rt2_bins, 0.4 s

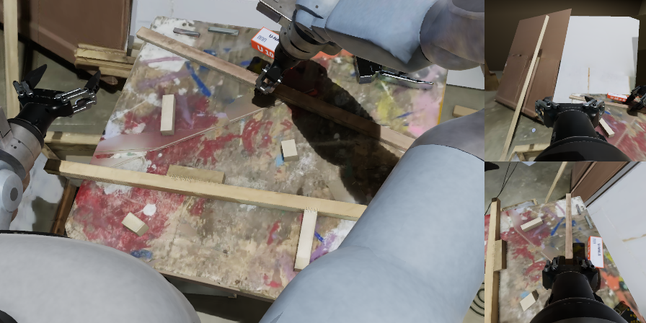R 603 -112 22, 20 39 -90, 89 -45 -1, 56. L 546 220 153, 95 -12 -28, -14 -99 -2, 103. Camera -6 -206 850, 46 13 -88, 7 -99 -12

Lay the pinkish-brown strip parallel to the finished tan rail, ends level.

0 129 129 126 128 128 128 118 128 128 128 128 128 128 0
